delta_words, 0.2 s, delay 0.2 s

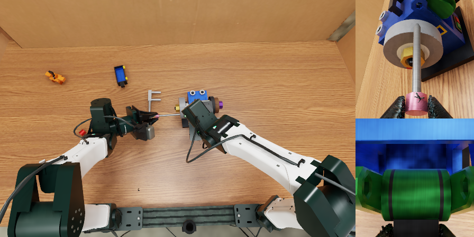R 89 697 240, -4 91 40, 100 0 9, 26. L -78 664 268, 84 34 42, 5 72 -69, 15. Camera 785, 1 93 37, 100 -1 0

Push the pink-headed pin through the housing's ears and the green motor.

R left 1 away 5 tipaway 0 close 26 L right 16 down 5 tipnear 1 ccw 1 close 15
